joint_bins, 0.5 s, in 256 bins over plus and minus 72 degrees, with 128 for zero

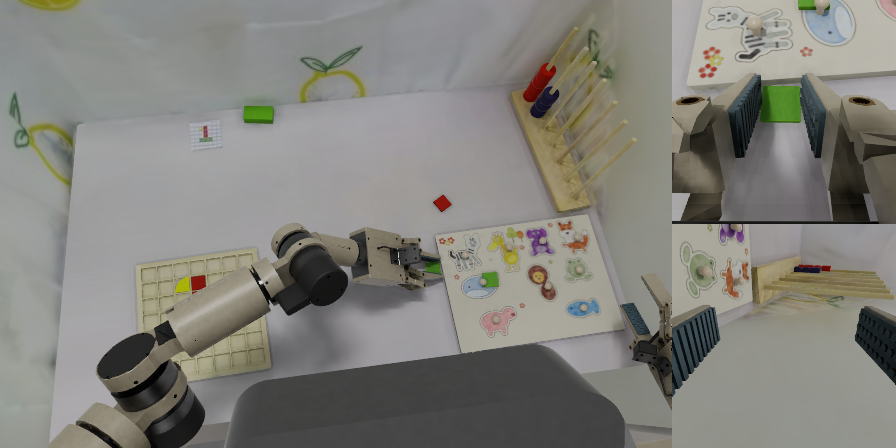R joints 58 -43 44 118 -97 -62 -153, 224 -450 129, 94 0 -35, 35 3 94, 76. L joints 18 122 -16 -36 -76 44 43, 325 -170 18, -5 -76 -65, -100 7 0, 24. Camera 133 30 904, 32 -4 -95, -13 -99 0

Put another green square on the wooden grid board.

128 128 128 128 128 128 128 255 127 127 129 126 127 129 126 65
